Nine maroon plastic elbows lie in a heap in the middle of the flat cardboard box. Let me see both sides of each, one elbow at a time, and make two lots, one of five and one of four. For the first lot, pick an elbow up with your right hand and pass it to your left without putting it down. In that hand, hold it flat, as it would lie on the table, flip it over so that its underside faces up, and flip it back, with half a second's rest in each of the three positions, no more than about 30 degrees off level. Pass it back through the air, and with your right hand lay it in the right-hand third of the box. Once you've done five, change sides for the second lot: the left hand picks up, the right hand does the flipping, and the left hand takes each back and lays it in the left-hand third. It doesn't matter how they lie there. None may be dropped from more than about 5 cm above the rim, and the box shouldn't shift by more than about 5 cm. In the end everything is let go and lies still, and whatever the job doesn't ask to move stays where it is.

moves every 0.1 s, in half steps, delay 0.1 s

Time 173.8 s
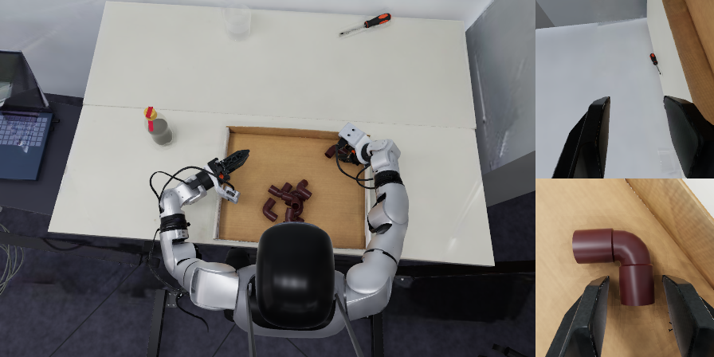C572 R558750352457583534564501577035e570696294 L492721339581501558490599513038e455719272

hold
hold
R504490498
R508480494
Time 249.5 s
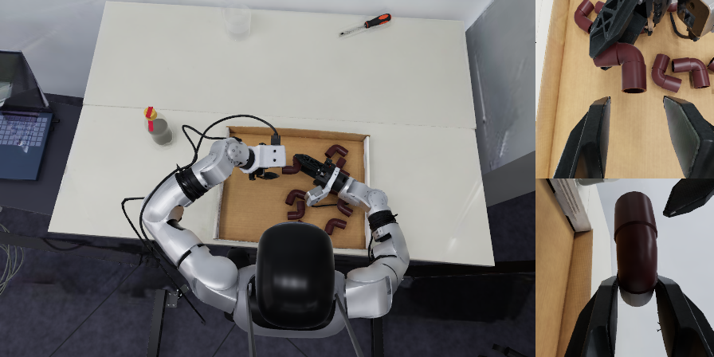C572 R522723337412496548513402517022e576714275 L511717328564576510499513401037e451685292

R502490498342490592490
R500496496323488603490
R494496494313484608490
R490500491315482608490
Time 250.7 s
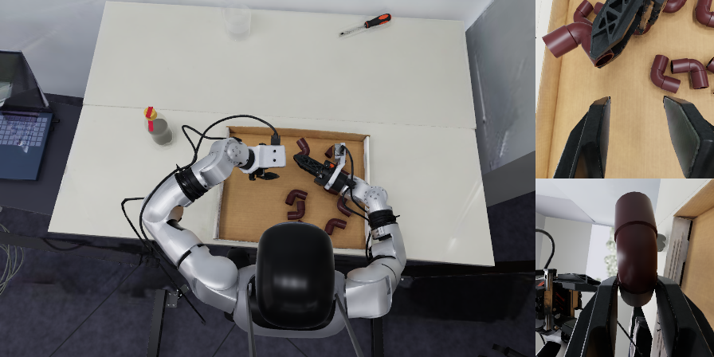C572 R521722337413494550503599516022e575715276 L511717327564576509499513401037e450685292

R504504502
hold
hold
hold
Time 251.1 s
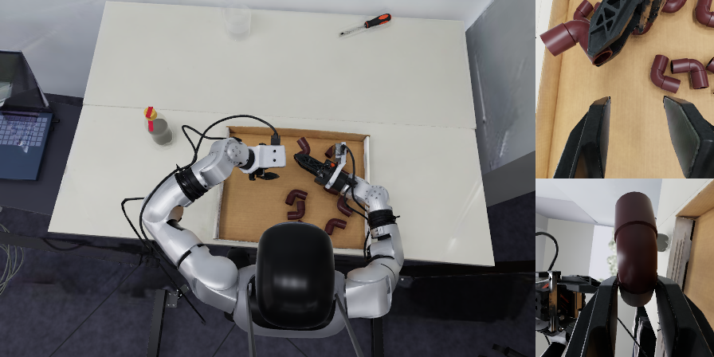C572 R522722337413495550502599515022e574715276 L511717327564576509499513401037e450685292

hold
R500500500506500496490
R500500500510500493490
R500498500541504478490
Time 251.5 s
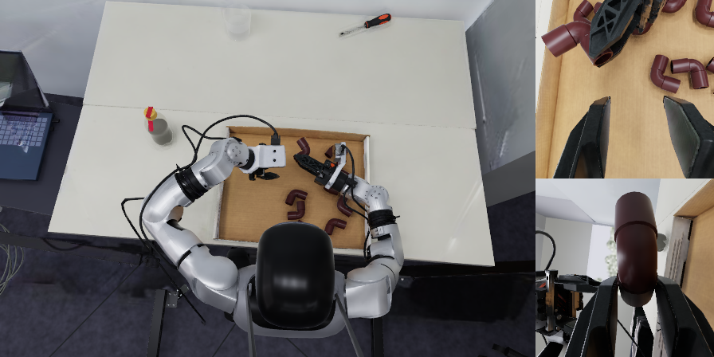C572 R522722337413495550504599516022e574715276 L511717327564576509499513401037e450685292

R500500500568506462490
R500500500609508438490
R500500500636508423490
R498498498666510407490e489520475
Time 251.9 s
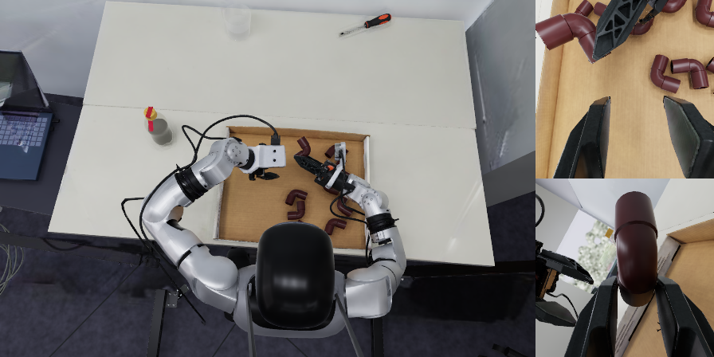C572 R522722338414495551528578556022e575716273 L511717327564576509499513401037e450685292

R496498496681510401490e479522481
R494496494689510394490
R495500490691508390490
R489506485677506395490
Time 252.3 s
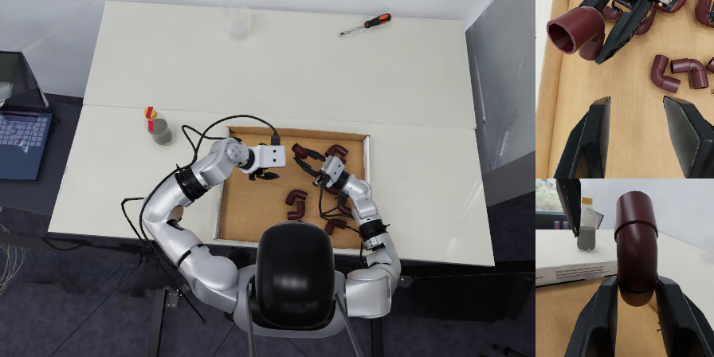C572 R523721340415492552552470580022e573718271 L511717327564576509499513401037e450685292

R487508479663502402490
R489514479632500419490
R493516482607500432490
R497510490568502456490
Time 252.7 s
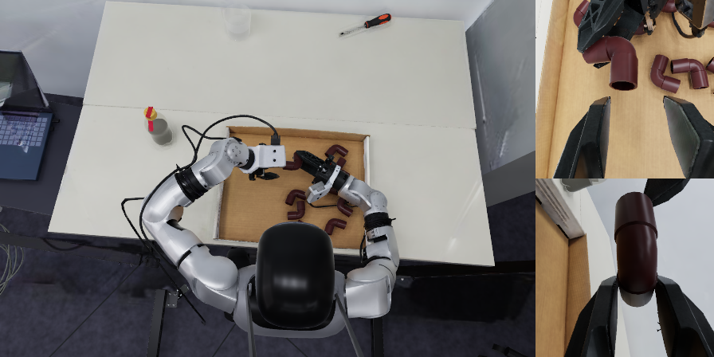C572 R522721338413493548514402512022e572717275 L511717327564576509499513401037e450685292

R500502496539502476490
R500502498514502491490
hold
hold
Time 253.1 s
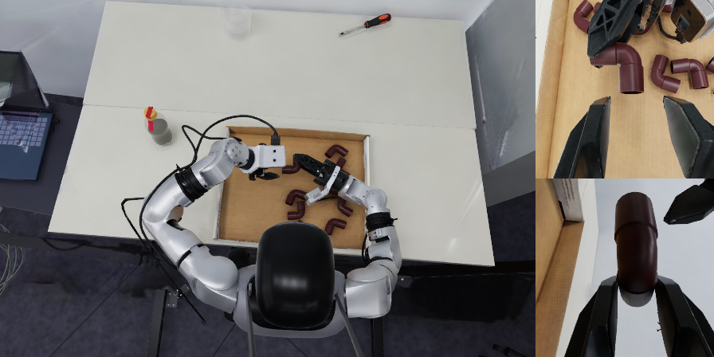C572 R522722338412495547499401488022e573716275 L511717327564576509499513401037e450685292

R500504498
R500504498
R500504498
hold
hold
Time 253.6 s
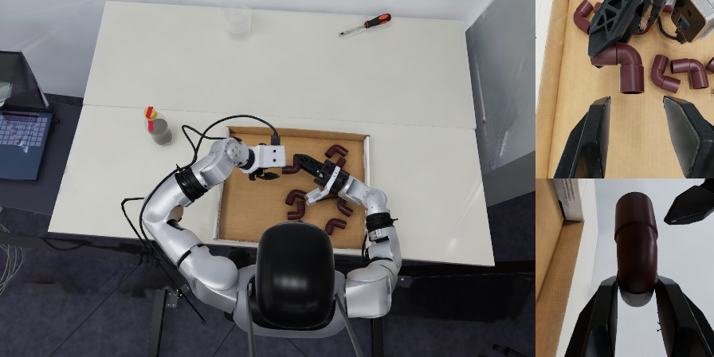C572 R522722337412495547499401488022e573716274 L511717327564576509499513401037e450685292

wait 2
L504504502
L508510502
L514520505502502500500
L520528505
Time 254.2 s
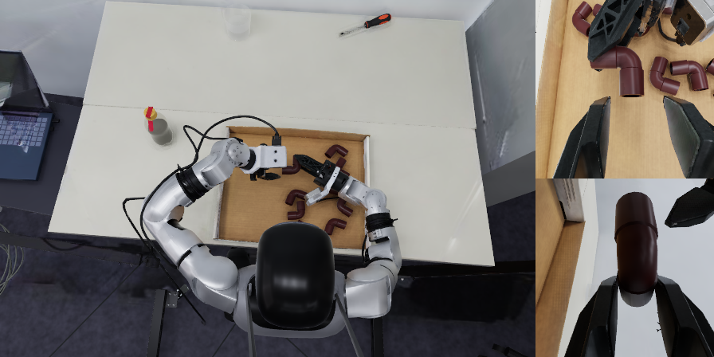C572 R522722337412495547499401489022e573717274 L513717327565576508499512401037e451686293

L522532509502502500500
L524532509
L520528507
L516524505
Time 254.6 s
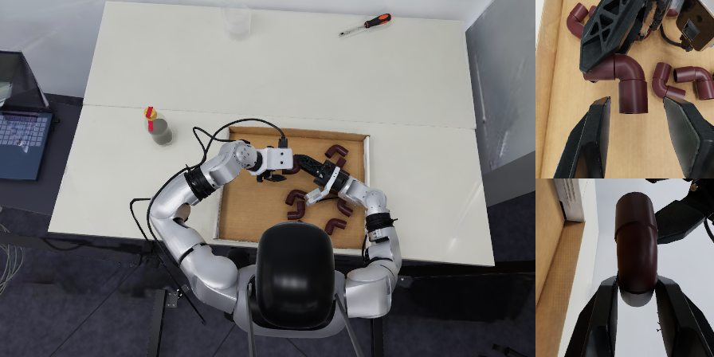C572 R522722337412495547499401489022e573717274 L517722328566575508498512401037e454689294

L510516503502500502473
L506510504502500502473
L502504502502500500484
L502504498500502500489
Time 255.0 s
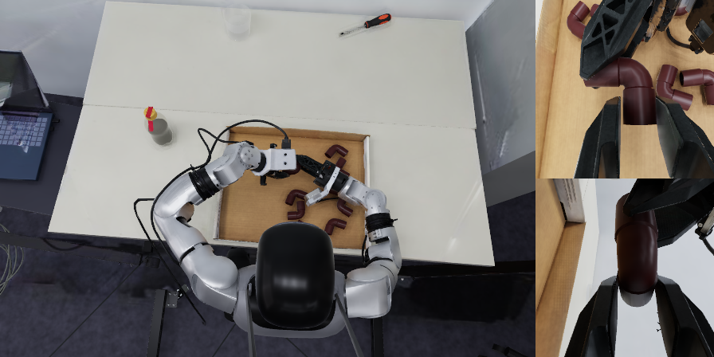C572 R522722337412495547499401489022e573717274 L518724329566575509499513401022e455690295

R502498500502500500517 L502502498500502500489
R504496500502500500517 L502502498500502502489
R528498491500502500513 L485514517498486500490
R549502481500504498500 L470526536494472500490
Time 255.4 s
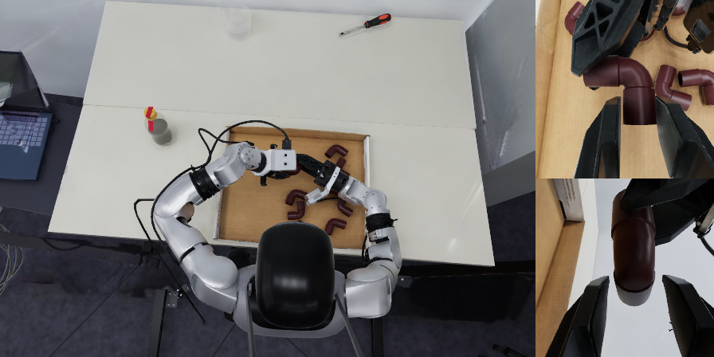C572 R523723337412496548499401488037e575716273 L518725329565575509499512401022e455691295

R569498480500508498500 L439548569488446499490
R575492484502510498500 L421564592484428497490
R568490499502514496500 L415578596482422495490
R558488507502516496500 L419582592484424495490
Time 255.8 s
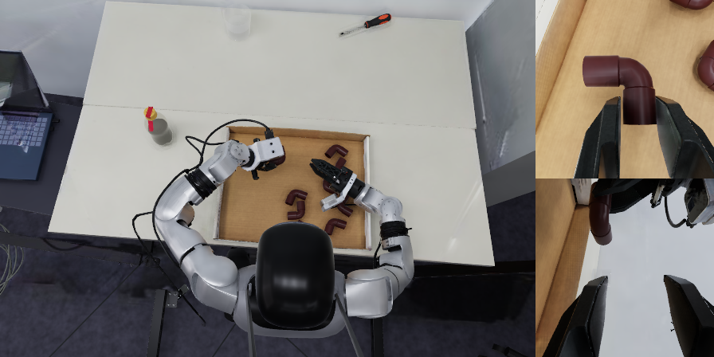C572 R534723334415498553496401489038e579715269 L508735340560577523530505405022e455695294

R547488514502518496500 L439568565490448497490
R547492514502518494500 L464554540494470498490
R537494512502514496500 L483534519500488500490
R530494508500512496500 L494526508
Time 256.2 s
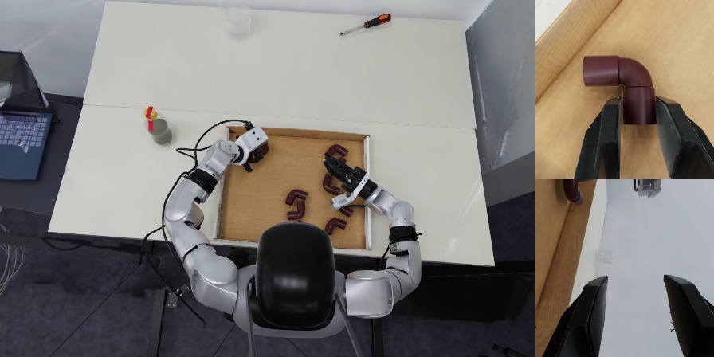C572 R542722336420500560492401489038e582714266 L499747350554577534556497417022e458700294

R518496505500508498500 L496516502502500502515
R512498503 L500510500500500502515
R506498502 L498506498498500502511
R506500500
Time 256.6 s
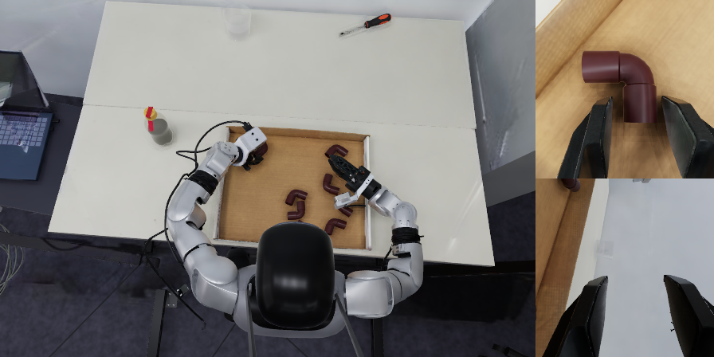C572 R544722337422501563490401489038e583713265 L499750351553577535557498418035e459701294

R504500500
R504500500
R504500500
hold
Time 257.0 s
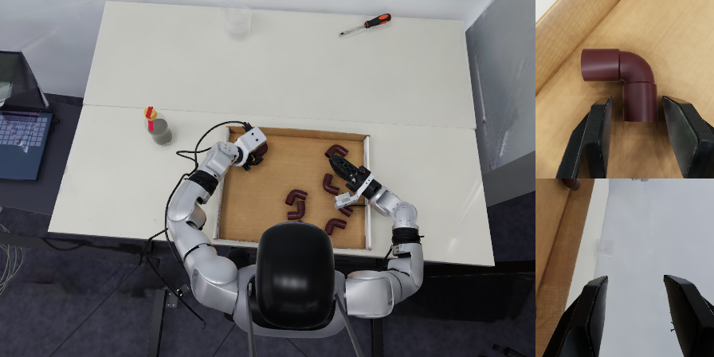C572 R545722337423501564490401489038e583713265 L498750351552578535557498418035e459701294

hold
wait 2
L498490496
L492480494
L493466472504514496500
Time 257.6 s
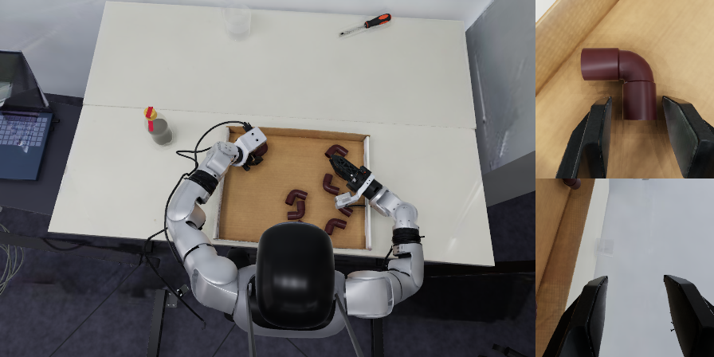C572 R545722337423501564490401489038e583713265 L498749350552578535557499418035e458701293

L494456454506524494500
L510460419511552487495
L531470392515574483495
L541478370521594481500
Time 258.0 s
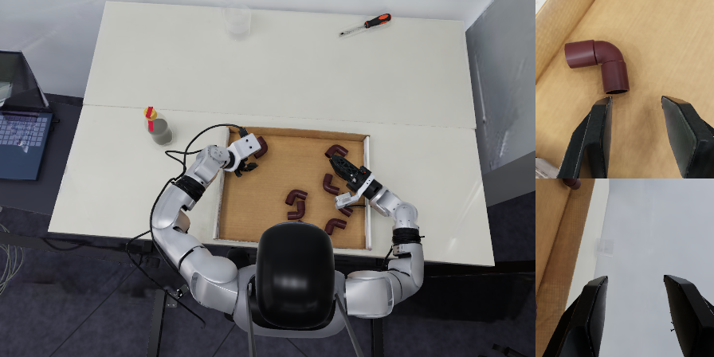C572 R545722337423501564490401489038e583713265 L496743341560575527541501409033e451698289

L547480359525606479500
L545484356525608479500
L539484360525606481500
L528488378521588485500
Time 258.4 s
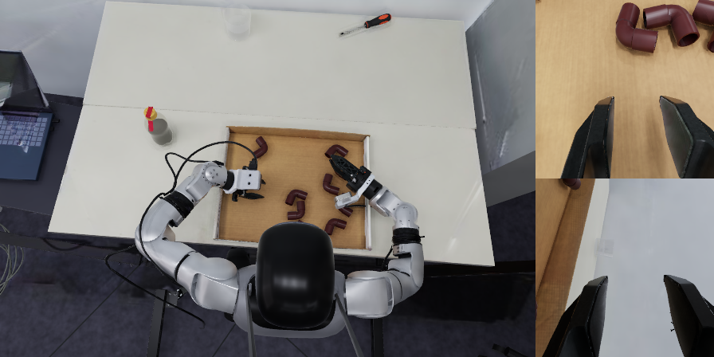C572 R545722337423501564490401489038e583713265 L504740317576565494482512402032e445699282

L521492397515574487500
L511498435508544492500
L504500464504524496500
L501502484500508498500
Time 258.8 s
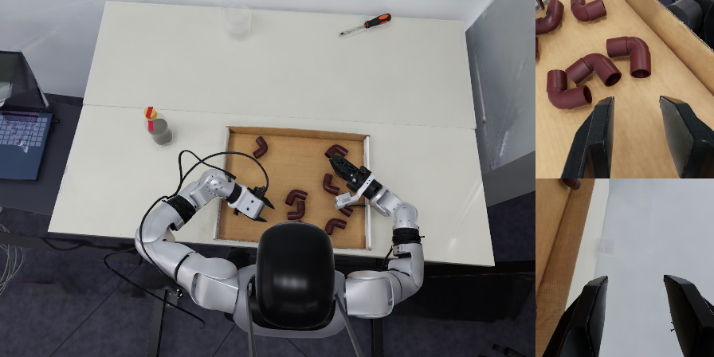C572 R545722337423501564490401489038e583713265 L507738303573562471447523418032e445700281

L501502490e502512494
L500504494e502512494
hold
hold
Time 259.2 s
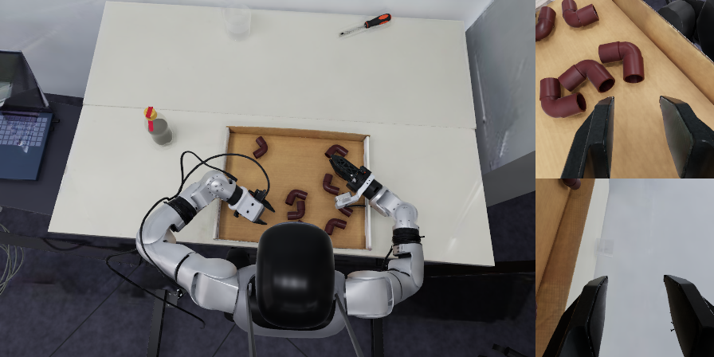C572 R545722337423501564490401489038e583713265 L507739301572562469445523420032e445701280

hold
hold
hold
hold
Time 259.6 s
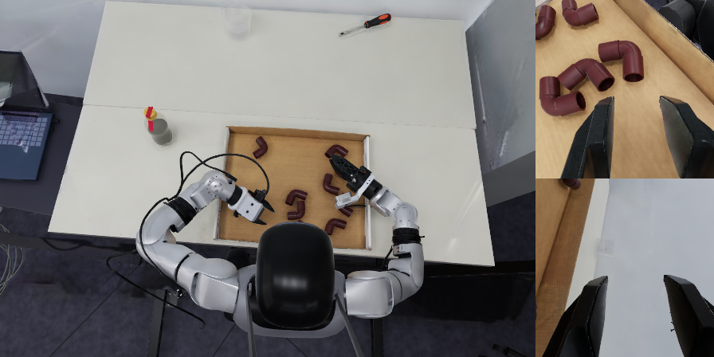C572 R545722337423501564490401489038e583713265 L507739301572562469445523420032e445701280

hold
hold
L508506500488500505500
L514514499479500511500
L524528499467500518500
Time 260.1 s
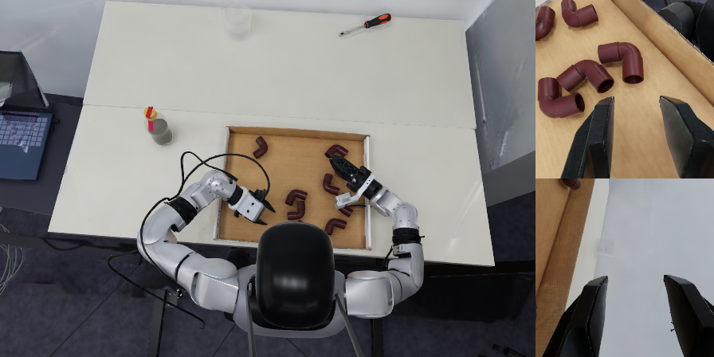C572 R545722337423501564490401489038e583713265 L508739301572561466445520419032e446702281

L528540495463500522500
L531544486473500517500
L531542480487498511500
L525536481496498506500
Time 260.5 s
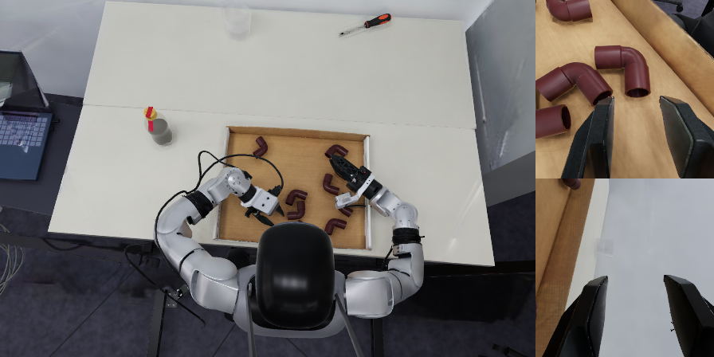C572 R545722337423501564490401489038e583713265 L515745299566560455444500417032e453706286

L523532481
L513520487502502504479
L506512492502502502479
L502506496502502502488
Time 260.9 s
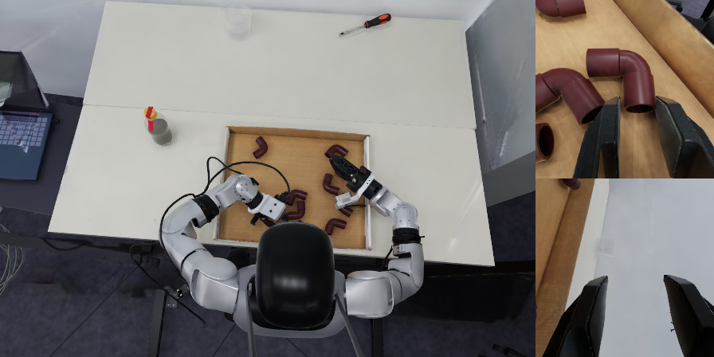C572 R545722337423501564490401489038e583713265 L517749297566560455444499417023e455708286

L500506498502502502489
R492500498500496500500 L500500498500502502489
R484500495498492500500 L500496498500502502489
R465502490496486502500 L498456534504482500490
R453502486496482502500 L498416572508462498490
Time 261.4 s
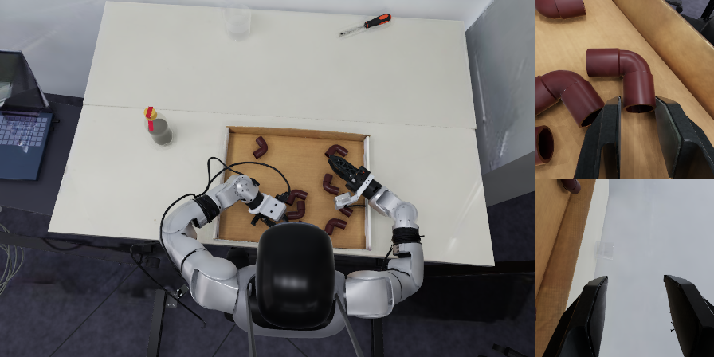C572 R544722336421501562490401490038e583713266 L517748297566561456445499416022e454707286

R445502483496480502500 L496382620512436493490
R441500481496478502500 L503370646513422489490
R449500485496482502500 L499398634512426491490
R459500488496484502500 L496424614510438492490
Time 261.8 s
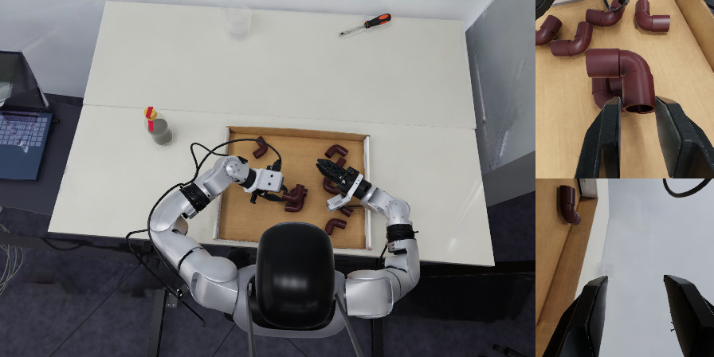C572 R535722334415502553492401491038e581714268 L517731317578561487478506403022e451700288

R476500491498490502500 L495460566506464496490
R488500497 L496478536504482498490
R494500498 L499490512
R494500500 L500490508
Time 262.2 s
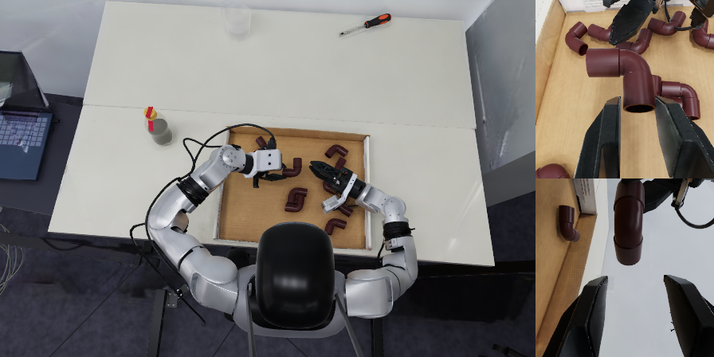C572 R532722332413502549493401492038e580714269 L516725328580560504499508400022e451697290

R494498500 L500490508
R494498500 L500490506
L500492506
L500494504
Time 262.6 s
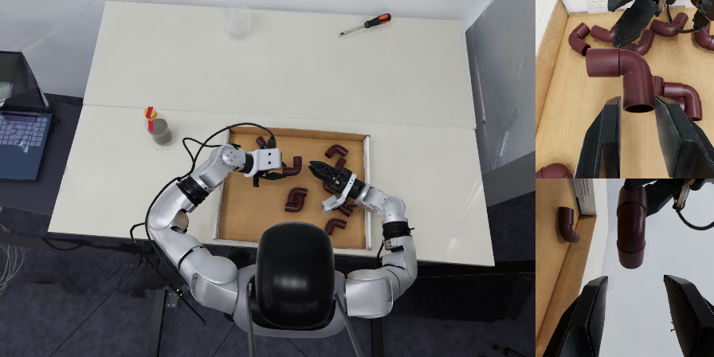C572 R531722332412501548494401492038e580714269 L516724328580560505500509400022e451697290

hold
hold
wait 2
R494500502
R490500507500500504500
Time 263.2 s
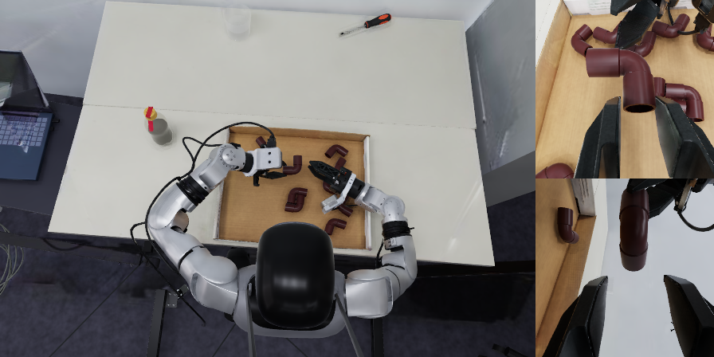C572 R531722332412501548494400492038e580714270 L516724329580559506500510400022e451697290

R481502513500500508500
R475504519501500510500
R469504520500500506500
R467504522
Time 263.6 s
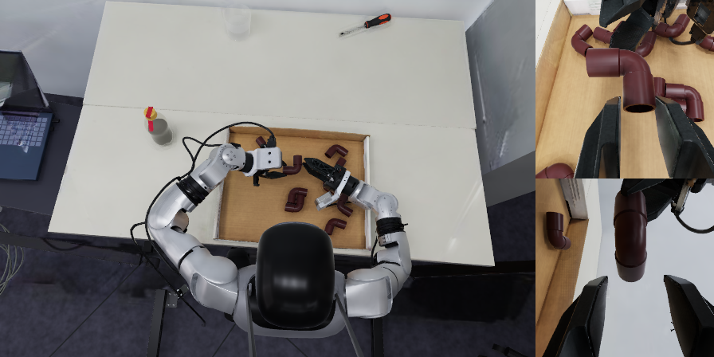C572 R526722335412496547500400491038e577715272 L516724329580559506500510400022e451697290

R471504518
R475504515
R486504509500502498472
R492502506500502500472
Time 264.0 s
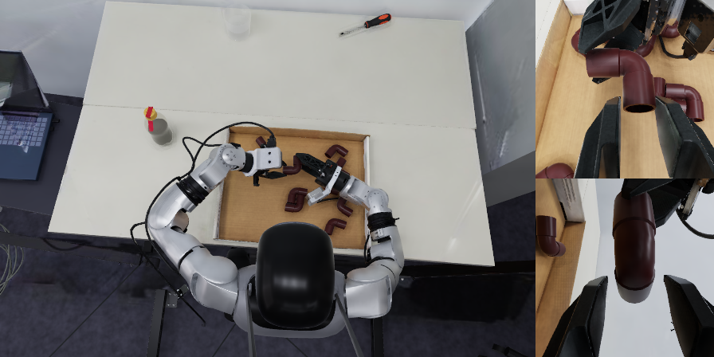C572 R522722338412496547500400491032e574716275 L516724329580559506500510400022e451697290

R498502502500500500483
R498500502500500500490
R500500502500500500490 L500500498500500500517
R500500500500500500490 L498498498500502500517
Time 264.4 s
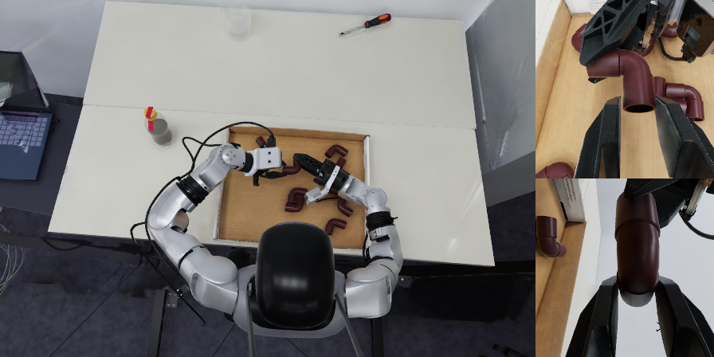C572 R522722338412496547500400491021e574716275 L516724329580560506500509400024e451696290

L486486497500500504513
L472476497500500508500
L468468496499498516500
L472468491499498520500
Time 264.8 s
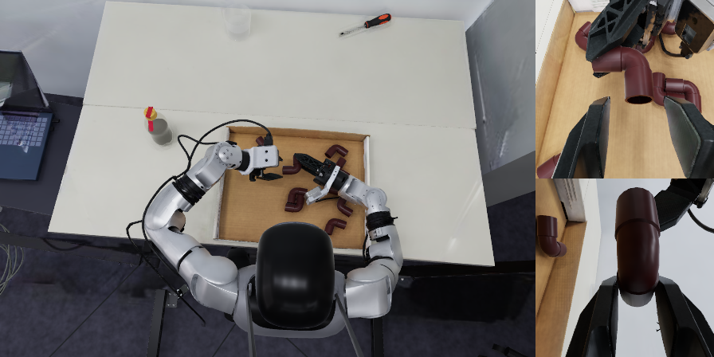C572 R522722338412496548500400492021e574716275 L512720329577563506500510401038e450693290

L486478493497498524500
L496490492497498526500
L504498496497498524500
L500506496497496520500
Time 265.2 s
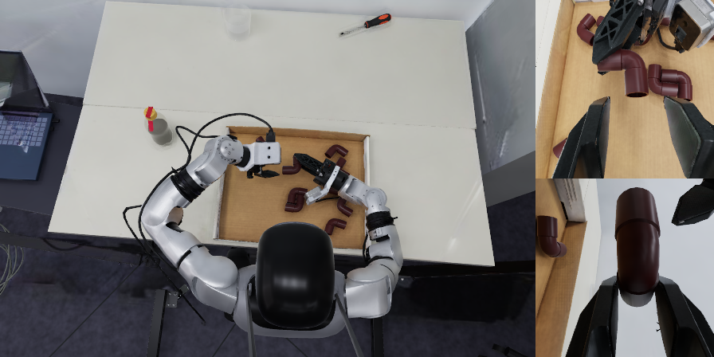C572 R522722338412496548500400491021e573716275 L512715328569572506498511401038e450688292

R500498500482500509490 L498508500497496512500
R500498500467498520490 L496508500498498508500
R500498500428496544490 L496508502
R502500502397496559490 L496506502
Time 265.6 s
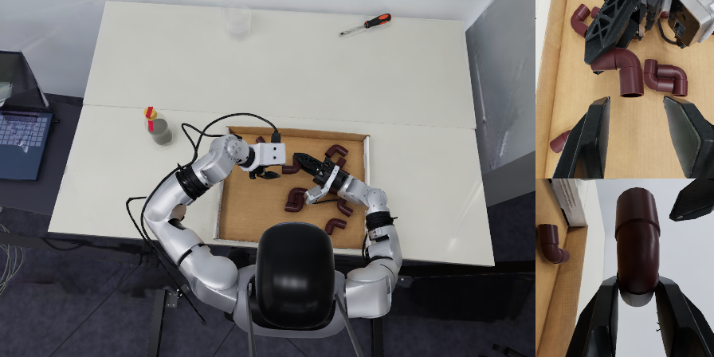C572 R521723338412497548506400505021e573716275 L512715327565576506498509400038e451686293

R504492502364494581490 L496506502
R506494500343492594490 L498504502
R500496496323488605490
R494496492315486612490
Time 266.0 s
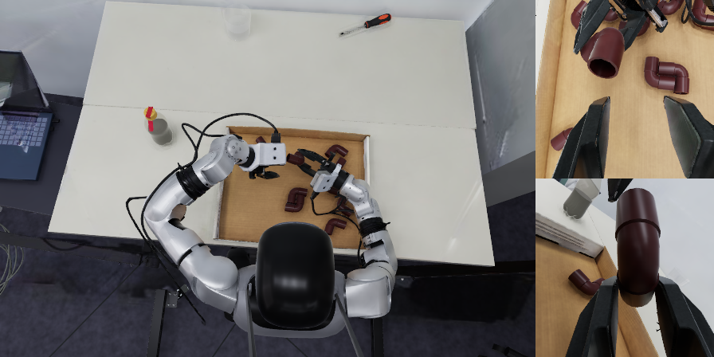C572 R523722339414496551545446571021e571719273 L512716327564576506499510400038e452686293

R489500489315484608490
R491502486321484605490
R493502486340484592490
R493496488358486583490
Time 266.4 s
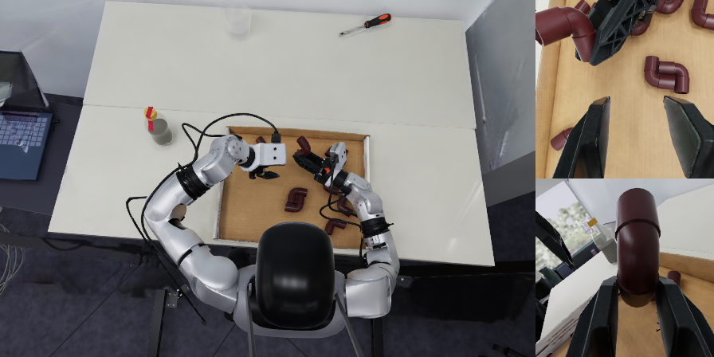C572 R522722339415497552534572560021e572718273 L512716327564577506499510400038e452686293

R497498490397490561490
R497494490426492546490
R502496494463496524490
R500494498485498513490e486504503
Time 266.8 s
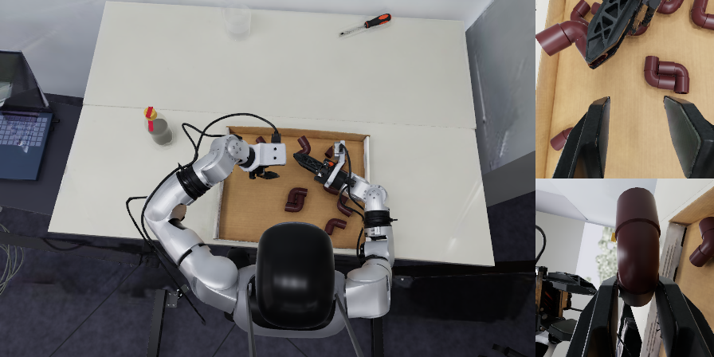C572 R522722338414498550508598519021e570718276 L512716327564577506498510400038e452686293

Re490506501
hold
R504502502
hold
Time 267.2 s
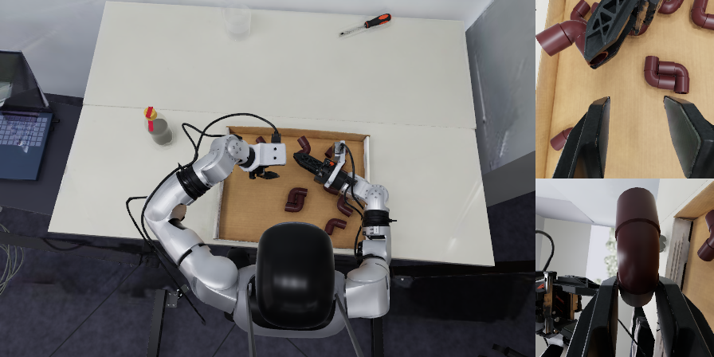C572 R522722338414496550504599515021e568718276 L512716327564577506498510400038e452686293

hold
hold
R498500500504500498490
R498500500510500495490
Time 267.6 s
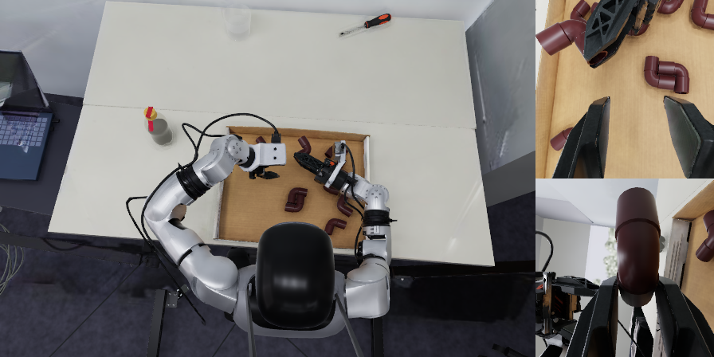C572 R522722338413497550505599515021e569718276 L512716327564577506498510400038e452686293

R498498500541502478490
R500500498568504460490
R500504498607508436490
R498502498634508423490
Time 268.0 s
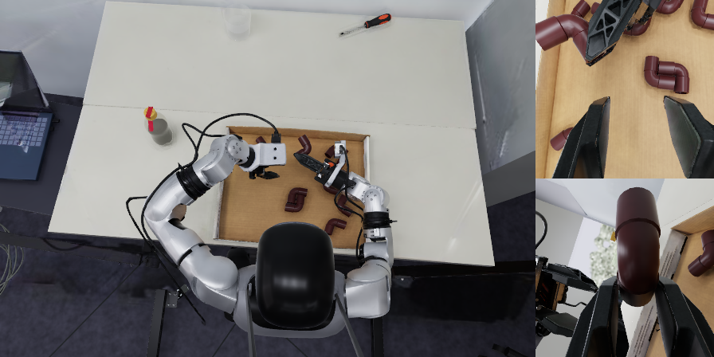C572 R522722338414496551519590540021e570718275 L512716327564577506498510400038e452686293

R496498498664508408490
R496496496679506399490
R494496492687506394490
R493500490687506392490
